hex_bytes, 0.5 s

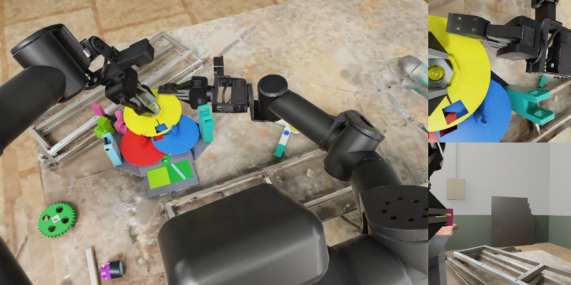R -139 676 573, -100 2 7, 2 100 1, 3. L -168 648 504, 50 86 3, 5 0 -100, 36. Camera 877, 0 86 52, 100 0 0

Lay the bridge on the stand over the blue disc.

8078197FE7F38027FCD0080D8158017E67F480F81D
